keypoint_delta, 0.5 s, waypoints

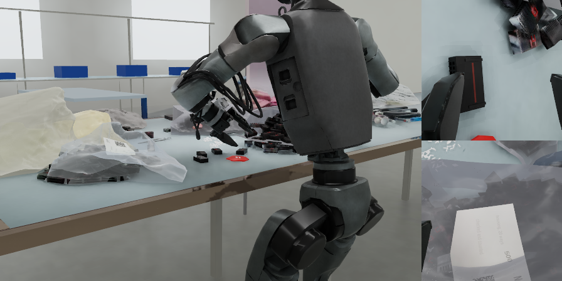R 278 58 1323, -71 60 38, 49 2 87, 82. L 85 197 1150, 75 60 27, 66 -67 -33, 52. Camera 242, 0 18 98, 100 0 0

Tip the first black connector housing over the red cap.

R500500500498500496502500504 L515486532460565409472528474
